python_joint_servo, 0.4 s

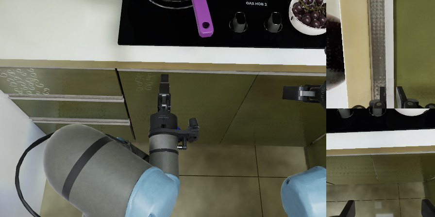R joints -74 -54 -112 -77 83 15, 371 -336 109, 48 0 -88, -2 -100 -1, 87. L joints -122 -125 -129 74 124 90, 493 -22 -65, 100 0 -2, -2 0 -100, 18. Camera 61 -30 694, 41 1 -91, 3 -100 0
right.servo_j([-1.291, -0.939, -1.959, -1.352, 1.456, 0.264])
right.gripper.move(0.087)
left.servo_j([-2.128, -2.176, -2.258, 1.289, 2.156, 1.564])
left.gripper.move(0.018)

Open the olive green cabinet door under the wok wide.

left.servo_j([-2.116, -2.178, -2.245, 1.277, 2.144, 1.564])
